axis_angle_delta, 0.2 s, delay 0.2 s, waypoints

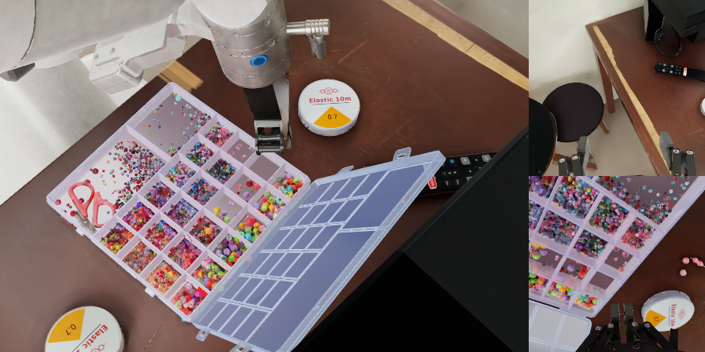R 301 68 49, 8 15 -98, -62 78 7, 5. L 255 441 285, 75 -29 -59, -37 -93 -1, 71. Camera 491 -169 555, -30 34 -89, 74 67 0

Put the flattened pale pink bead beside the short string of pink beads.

right position: -6.9 4.8 -0.2; rotation: -0.03 -0.01 1.00 36.0; gripper: 0.0
